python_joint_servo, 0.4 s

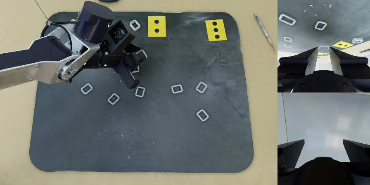R joints 22 2 0 3 32 -8, 233 -359 174, 98 -19 2, 19 97 -12, 88. L joints -42 109 62 0 13 13, 328 -4 53, 35 -62 -70, 87 49 0, 24. Camera -7 -5 706, 35 0 -94, -1 -100 -1
right.servo_j([0.379, 0.028, 0.006, 0.047, 0.564, -0.138])
right.gripper.move(0.088)
left.servo_j([-0.726, 1.896, 1.088, 0.002, 0.233, 0.228])
left.gripper.move(0.024)

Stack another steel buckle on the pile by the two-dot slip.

left.servo_j([-0.686, 1.974, 1.170, 0.007, 0.188, 0.189])
left.gripper.move(0.018)
